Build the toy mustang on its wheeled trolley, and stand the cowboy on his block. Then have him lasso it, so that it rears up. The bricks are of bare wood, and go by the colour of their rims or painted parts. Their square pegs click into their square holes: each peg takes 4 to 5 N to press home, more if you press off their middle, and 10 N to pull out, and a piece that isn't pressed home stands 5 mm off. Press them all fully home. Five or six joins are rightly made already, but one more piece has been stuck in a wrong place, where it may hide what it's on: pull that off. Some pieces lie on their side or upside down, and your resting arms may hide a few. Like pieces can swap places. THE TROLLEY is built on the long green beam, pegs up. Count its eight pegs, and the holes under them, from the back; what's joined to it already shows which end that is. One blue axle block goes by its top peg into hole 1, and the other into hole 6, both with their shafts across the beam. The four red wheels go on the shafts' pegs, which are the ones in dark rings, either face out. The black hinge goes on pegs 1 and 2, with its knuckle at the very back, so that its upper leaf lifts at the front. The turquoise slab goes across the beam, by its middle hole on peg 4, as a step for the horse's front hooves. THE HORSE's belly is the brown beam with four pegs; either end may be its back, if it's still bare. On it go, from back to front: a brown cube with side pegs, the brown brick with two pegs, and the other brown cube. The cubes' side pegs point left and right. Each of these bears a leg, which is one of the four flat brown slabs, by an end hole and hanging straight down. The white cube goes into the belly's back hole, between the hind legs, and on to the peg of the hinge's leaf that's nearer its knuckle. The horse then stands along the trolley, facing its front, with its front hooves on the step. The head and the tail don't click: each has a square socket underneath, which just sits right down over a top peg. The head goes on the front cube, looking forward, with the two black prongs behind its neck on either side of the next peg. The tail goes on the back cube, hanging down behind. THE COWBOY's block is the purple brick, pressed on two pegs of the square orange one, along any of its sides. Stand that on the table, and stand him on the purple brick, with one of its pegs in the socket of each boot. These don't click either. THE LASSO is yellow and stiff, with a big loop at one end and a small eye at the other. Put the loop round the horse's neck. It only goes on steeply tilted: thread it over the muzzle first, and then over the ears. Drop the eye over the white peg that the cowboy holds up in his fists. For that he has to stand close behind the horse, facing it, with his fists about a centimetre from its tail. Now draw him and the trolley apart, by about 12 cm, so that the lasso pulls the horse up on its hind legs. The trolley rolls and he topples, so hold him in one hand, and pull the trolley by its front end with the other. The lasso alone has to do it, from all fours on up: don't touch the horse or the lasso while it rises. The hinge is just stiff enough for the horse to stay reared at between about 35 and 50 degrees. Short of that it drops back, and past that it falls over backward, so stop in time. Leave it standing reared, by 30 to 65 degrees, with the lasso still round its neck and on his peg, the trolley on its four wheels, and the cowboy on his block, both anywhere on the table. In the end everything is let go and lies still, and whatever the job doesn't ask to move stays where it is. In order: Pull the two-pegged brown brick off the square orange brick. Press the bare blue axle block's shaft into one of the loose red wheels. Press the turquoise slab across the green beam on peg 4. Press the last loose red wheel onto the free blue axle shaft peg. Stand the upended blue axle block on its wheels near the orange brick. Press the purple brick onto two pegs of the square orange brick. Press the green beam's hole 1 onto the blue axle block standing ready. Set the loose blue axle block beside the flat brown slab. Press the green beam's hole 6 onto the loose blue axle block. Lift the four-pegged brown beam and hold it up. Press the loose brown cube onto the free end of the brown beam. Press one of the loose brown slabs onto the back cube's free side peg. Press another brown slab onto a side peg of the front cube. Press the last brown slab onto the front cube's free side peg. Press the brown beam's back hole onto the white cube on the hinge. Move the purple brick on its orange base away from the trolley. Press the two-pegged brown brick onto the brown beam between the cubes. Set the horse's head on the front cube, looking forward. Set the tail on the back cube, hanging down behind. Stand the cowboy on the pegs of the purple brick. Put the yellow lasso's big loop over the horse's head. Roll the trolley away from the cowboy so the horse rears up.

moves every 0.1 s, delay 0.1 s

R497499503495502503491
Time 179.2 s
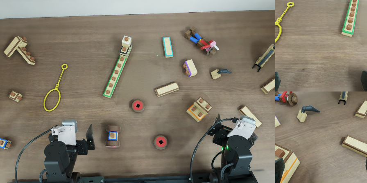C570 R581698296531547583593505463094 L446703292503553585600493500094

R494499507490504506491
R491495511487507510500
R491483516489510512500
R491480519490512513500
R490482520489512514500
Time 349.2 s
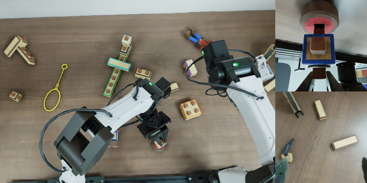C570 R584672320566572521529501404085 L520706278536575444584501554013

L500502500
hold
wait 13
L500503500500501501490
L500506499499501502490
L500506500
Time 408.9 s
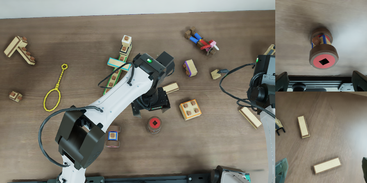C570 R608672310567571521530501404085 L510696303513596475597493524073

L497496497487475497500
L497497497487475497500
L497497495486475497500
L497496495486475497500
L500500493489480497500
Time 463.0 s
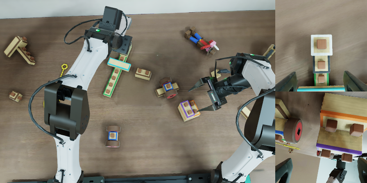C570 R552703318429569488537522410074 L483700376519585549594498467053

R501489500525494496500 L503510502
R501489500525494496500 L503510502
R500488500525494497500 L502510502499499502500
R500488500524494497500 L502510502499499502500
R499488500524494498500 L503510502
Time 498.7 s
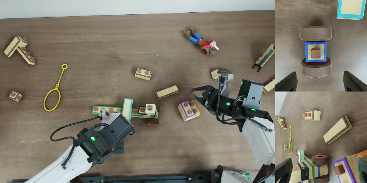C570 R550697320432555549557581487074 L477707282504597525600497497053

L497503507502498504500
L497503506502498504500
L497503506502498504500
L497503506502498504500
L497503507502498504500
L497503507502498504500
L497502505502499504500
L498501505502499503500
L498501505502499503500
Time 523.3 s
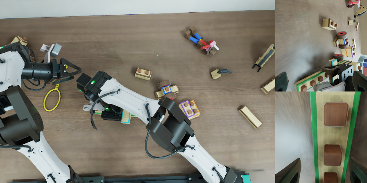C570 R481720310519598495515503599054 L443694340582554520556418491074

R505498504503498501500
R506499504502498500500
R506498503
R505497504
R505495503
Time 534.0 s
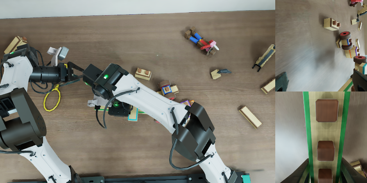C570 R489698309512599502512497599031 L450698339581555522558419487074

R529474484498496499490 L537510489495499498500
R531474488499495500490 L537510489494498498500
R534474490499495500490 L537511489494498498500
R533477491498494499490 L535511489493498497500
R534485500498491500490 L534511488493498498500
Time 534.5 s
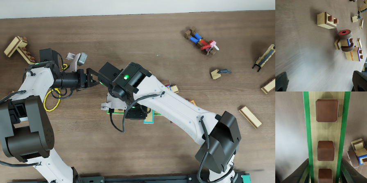C570 R502687304512599502508498600031 L465703336581554522558420485074

R537494508498488501490 L534512489494498498500
R538500513498486501490 L534512489494498499500
R536501516498484502490 L535513488493498499500
R534502516498482503490 L535515488492497500500
R531503515497482503490 L531515489492497501500
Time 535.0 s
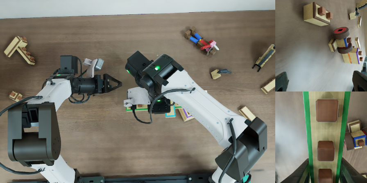C570 R518684308510599501497499600031 L480708332583552521555418484074

R532503515497482503490 L518512492492496502500
R532504516498481504490 L506508496494496502500
R529504514499482504490 L499505500496497502500
R527510512499483504490 L499503501498498502500
R525517509498484504490 L499503501499498503500
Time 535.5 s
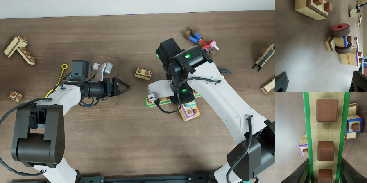C570 R535687317506600502479499598031 L486710330583552520554417489074

R524521508498485503490 L499503501
R516515504498488502490 L499503501
R505514505499491502490 L499503501
R498514507499494502490 L499503501
R497515508499496502490 L500503500
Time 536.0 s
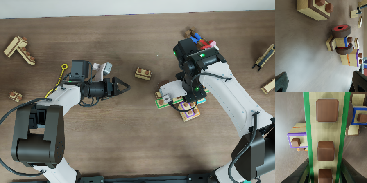C570 R542693320503600502469499595031 L486710330583553520555417491074

R498517506497497501490 L500502500
R498518505496498501490 L500502500
R498519504496498500490
R498519504496499500490 L501502500
R498519504496499500490
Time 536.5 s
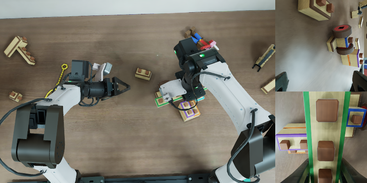C570 R541696322501600504466496594031 L486711330582553520556417491074

R499518504495499500490
R499518503495499500490
R498515502496499500490
R498512501496499500490
R498511499496500500490
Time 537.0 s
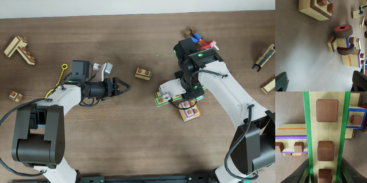C570 R541699324501600504466497594031 L486711330582554520557418491074

R498511499496500500490
R498511499496500500490
R498510500496500500490
R498510500496500500490
R498510500496500500490
R498510500496500500490
R498510500496500500490
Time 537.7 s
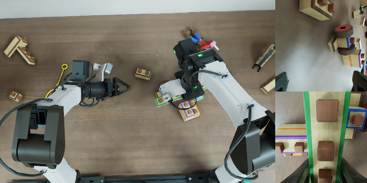C570 R541699324501600503466497594031 L486711330581554521557418491074

R498507501
R498503501
R499499502
R499498502
R499498502
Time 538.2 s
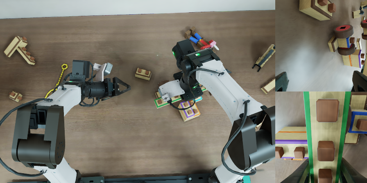C570 R541702323502600500466501594031 L486711330581554521557418491074

R499499502
R499498502
R499498502
R499498502
R499498502
R499498502
R499499502
R499499502
R499498502
R499498502
R495499511501502500490
R491500519501503500490
R489500523502504500490
R489499521502505500490
R492497516502505500490
R493498514502504500490
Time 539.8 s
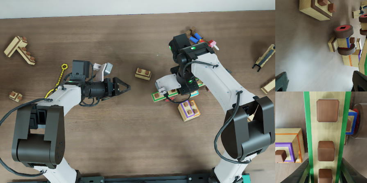C570 R538703331501600501469500595031 L486711330581554521557418491074

R494499510501503500490
R494500510
R494500509
R494499509
R494499509
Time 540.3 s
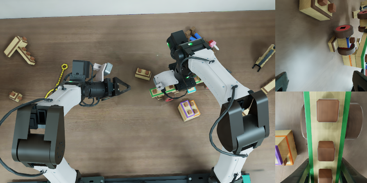C570 R537705334501600500470500595031 L486711330581554521557418491074

R494498507
R495497504
R496496502
R496496502
R496496502
R496496502
R496496502
R496496502
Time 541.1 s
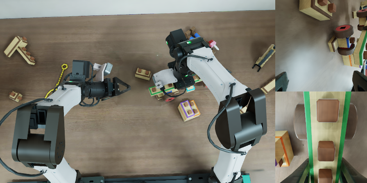C570 R537705335501600501471500596031 L486711330581554521557418491074

R497498501
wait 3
R500503500
R499506500
R499508499
R500510498
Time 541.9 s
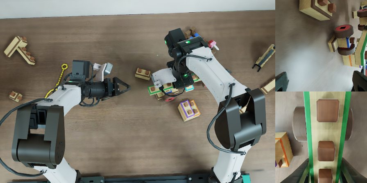C570 R536705335501600501471499596031 L486711330581554521557418491074

R500512497
R501511496
R502511493497499498490
R503510493497499498490
R503509493
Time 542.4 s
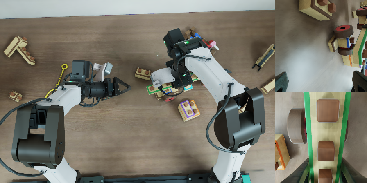C570 R535705336501600502471498596031 L486711330581554521557418491074

R503508494
R503508494
R503508494
R503508494
R503507494
R503507494
R503507494
R502507494
R502507494
R502507494
R503507494
R503507494
R503507494
R502506494
R502506495
R502504497
R501504497
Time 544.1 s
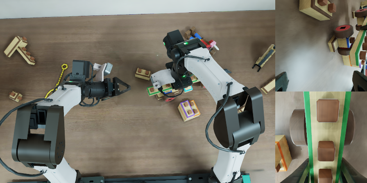C570 R535707335501600501471500596031 L486711330581554521557418491074

R501504497
R502504497
R501504497
R501504497
R501503498
R501503498
R501503498
R501503498
R501503498
R501503498
R501502499
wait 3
R500503500
R501506499499500499490
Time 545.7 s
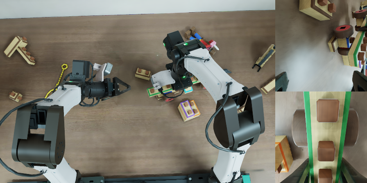C570 R535708335501600500471500596031 L486711330581554521557418491074

R501507498
R501508498497500499490
R501509498497500499490
R501509498497500499490
R501506499
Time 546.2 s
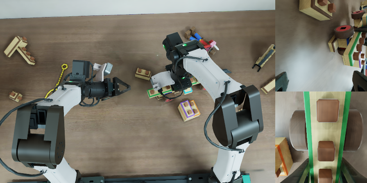C570 R536710334502600498471503596031 L486711330581554521557418491074

R501503499
R501503499
R501503499
R501503499
R501503499
R501503499
R501502499
R501502499
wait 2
R504508497499500498490
R506513495498500497490
R508516493498500496490
R510518492497500495490
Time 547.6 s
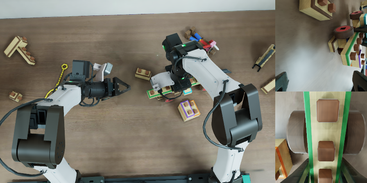C570 R535712334502600498471503596031 L486711330581554521557418491074

R510517491497500495490
R511519490496500494490
R512522489495500493490
R513524487494500493490
R514526486493500492490
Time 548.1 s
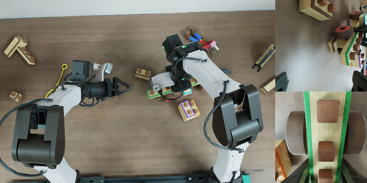C570 R536712334502600499471502596031 L486711330581554521557418491074

R515529485492500491490
R515528485492500491490
R515528486492500491490
R515528486492500491490
R515528486492500491490
R515528486492500491490
R515528486492500491490
R515528486492500491490
R515528486492500491490
R509516492496500495490 L485499505500496502463
R503503498499500499490 L471499511500493504463
R497492503502500502490 L461498515501490506483
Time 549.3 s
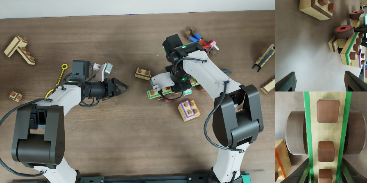C570 R536712334502600499471501596031 L485711330581555521557418493047

R496483503503500502490 L454496522504488508500
R495473504504500502490 L454493524505488509500
R494464506505500503490 L454492525505489510500
R492456509507500504490 L453492526505489510500
R490449513510500505490 L451492526505488511500
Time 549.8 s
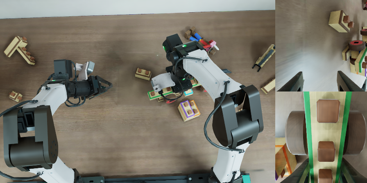C570 R536710333503600496471505596031 L469711334573561531563422504038

R489447513511500505490 L451493525504488511500
R482443505511500505490 L451494524503488511500
R476439498511499505490 L451494524503488511500
R472437493510500505490 L450495523502488511500
R467444490510500505490 L449497522501488511500
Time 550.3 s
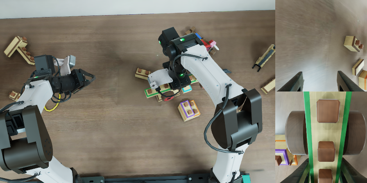C570 R531699331503600496468505595031 L452709341561566543569428513038

R464454486510501505490 L449499521501488510500
R462463482509501505490 L448502521500488510500
R462468480508502505490 L449506519498487510500
R464470480507503505490 L449507518498487510500
R464472479507503505490 L449507518497487509500
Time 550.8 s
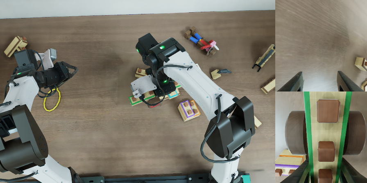C570 R515694321504600497462504593031 L433706348545571554574436522038

R475472488507504505490 L461507514497490507500
R474473488507503505490 L460508513497489506500
R471475486506503505490 L457507514497488507500
R465478482506502504490 L449506517497486507500
R472480487505502504490 L459507513497488506500
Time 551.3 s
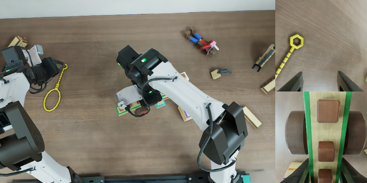C570 R505692314504600498461503592031 L421706353534573559575441530038

R474488488504503503490 L460508512496488506500
R473497487503503502490 L457508513496487506500
R468502484503503502490 L448506516497486507500
R474497488503502503490 L458507511497488506500
R477503493504503504490 L458508510497488506500
